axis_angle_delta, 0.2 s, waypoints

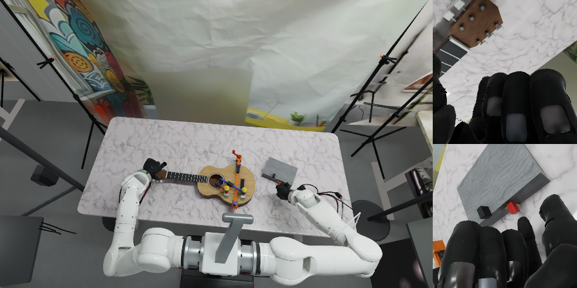R 404 -365 98, 27 -46 -85, -41 -85 33, 24, tips 19 -137 207, 31 -155 192, 12 -122 113, 25 -126 115, 25 -115 98. L 426 377 175, -1 -11 -99, 100 -6 0, 57, tips -31 132 197, -20 198 201, -9 130 109, -4 126 98, 9 126 85. Camera -80 13 1416, 50 3 -87, 7 -100 0

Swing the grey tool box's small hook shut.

right position: -0.5 0.0 0.0; rotation: 0.79 0.38 -0.49 0.3; gripper: 2.7; thumb: 0.1 -0.1 0.0; index: 0.0 0.0 0.0
left position: 0.0 0.0 0.0; rotation: 0.32 0.72 -0.61 0.2; gripper: 5.9; thumb: 0.1 0.1 0.0; index: 0.1 -0.1 0.0; ring: 0.0 0.0 0.0
